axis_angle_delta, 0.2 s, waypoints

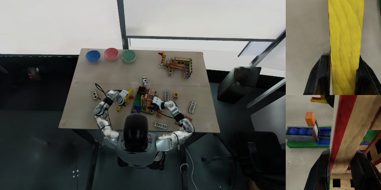R 299 -63 97, 17 85 -50, 97 -22 -4, 25. L 337 135 39, 22 -13 -97, -44 -90 2, 21. Camera -180 -18 1139, 48 0 -88, 4 -100 2

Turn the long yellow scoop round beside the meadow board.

right position: 0.1 0.0 -0.1; rotation: -0.20 -0.96 -0.18 0.1; gripper: 0.0
left position: 0.1 0.1 -0.6; rotation: 0.73 -0.44 -0.53 1.0; gripper: 0.0
